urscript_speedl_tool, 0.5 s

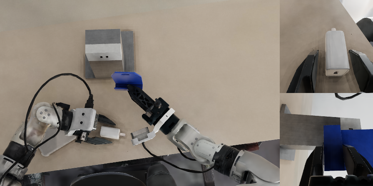R -21 820 214, -73 -4 68, -4 -99 -10, 25. L -76 916 126, 85 50 -16, -17 -4 -99, 41. Camera 935, 0 97 24, 100 0 0

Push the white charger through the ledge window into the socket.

speedl(in_tool([0.000, 0.000, 0.000, 0.00, 0.00, 0.00]), a=5) # right
rq_move(255) # right
speedl(in_tool([0.002, -0.002, 0.000, 0.00, 0.01, 0.01]), a=5) # left
rq_move(255) # left
